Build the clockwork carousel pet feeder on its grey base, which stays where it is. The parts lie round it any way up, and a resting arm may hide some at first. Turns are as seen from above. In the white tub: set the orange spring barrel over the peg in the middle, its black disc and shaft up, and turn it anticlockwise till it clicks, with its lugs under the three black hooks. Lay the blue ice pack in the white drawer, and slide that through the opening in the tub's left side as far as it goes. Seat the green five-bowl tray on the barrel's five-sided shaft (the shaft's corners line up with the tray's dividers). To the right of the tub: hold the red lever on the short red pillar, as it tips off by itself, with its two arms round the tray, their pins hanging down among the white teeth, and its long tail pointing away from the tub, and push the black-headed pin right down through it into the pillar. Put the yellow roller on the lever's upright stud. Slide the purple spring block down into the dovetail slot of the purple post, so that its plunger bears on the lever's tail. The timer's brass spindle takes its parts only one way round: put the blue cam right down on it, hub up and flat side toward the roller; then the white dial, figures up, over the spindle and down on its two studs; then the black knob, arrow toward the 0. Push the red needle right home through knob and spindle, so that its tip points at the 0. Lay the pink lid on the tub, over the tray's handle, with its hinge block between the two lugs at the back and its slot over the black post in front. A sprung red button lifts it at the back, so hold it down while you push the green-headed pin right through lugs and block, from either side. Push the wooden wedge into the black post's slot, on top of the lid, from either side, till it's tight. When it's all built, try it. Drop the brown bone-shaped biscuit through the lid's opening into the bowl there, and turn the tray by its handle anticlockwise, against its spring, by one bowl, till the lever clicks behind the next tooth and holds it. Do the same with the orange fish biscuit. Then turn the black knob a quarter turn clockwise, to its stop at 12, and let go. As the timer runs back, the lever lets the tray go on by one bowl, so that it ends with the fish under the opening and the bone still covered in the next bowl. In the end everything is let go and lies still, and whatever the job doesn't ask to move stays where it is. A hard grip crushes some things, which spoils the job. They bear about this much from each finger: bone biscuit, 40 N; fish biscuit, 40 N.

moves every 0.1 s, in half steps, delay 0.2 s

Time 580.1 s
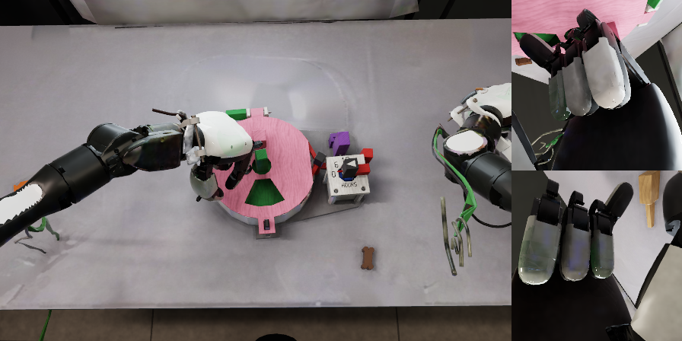C570 R612701336520598498448509415028 L485689310536569437568527568010

hold
R500508510
R502516522
R503524529
R496530527
R495528519
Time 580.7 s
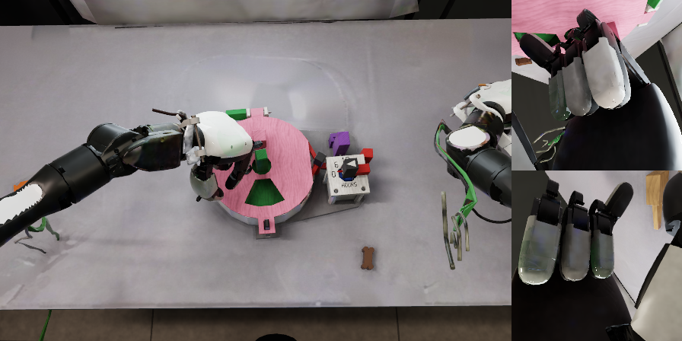C570 R613702338520598499448510415028 L485689310536569437568527568010

R496526511
R499524506
R500522503
R500520503
R498520501
